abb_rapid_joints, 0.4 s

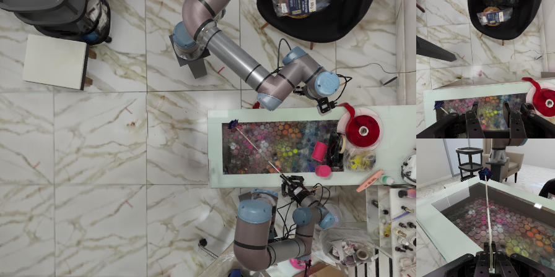R joints 62 -101 151 -99 -61 30, 202 -285 53, -29 69 -66, 93 38 -1, 6. L joints 27 -81 72 -80 -90 52, 366 44 402, 0 0 -100, 91 -42 0, 43. Camera 0 10 1981, -4 0 -100, 94 -35 -4
T_ROB_R: MoveAbsJ [62.2,-101.1,151.4,-98.9,-60.9,29.8], vmax, fine, tool0;
T_ROB_R: g_MoveTo 5.8;
T_ROB_L: MoveAbsJ [26.6,-81.4,71.5,-80.1,-89.5,52.0], vmax, fine, tool0;
T_ROB_L: g_MoveTo 43.4;

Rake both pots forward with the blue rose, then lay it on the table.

T_ROB_R: MoveAbsJ [61.9,-98.6,152.3,-102.0,-60.9,29.5], vmax, fine, tool0;
T_ROB_R: g_MoveTo 0.0;
T_ROB_L: g_MoveTo 43.8;
